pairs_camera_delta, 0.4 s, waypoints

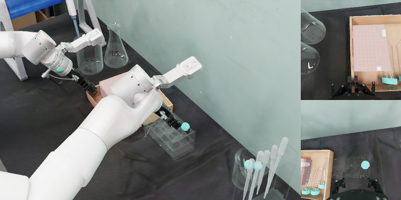R 55 44 1264, 38 28 88, 54 70 -46, 45. L -186 -41 1517, 49 40 77, 52 58 -63, 7. Camera 1035, 0 -74 -67

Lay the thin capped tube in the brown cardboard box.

R: position x=+35 y=+25 z=+13 rotation rx=-0.9 ry=-2.0 rz=+2.9 grip=+1 | L: position x=+0 y=+0 z=+0 rotation rx=+0.0 ry=+0.0 rz=+0.1 grip=-7
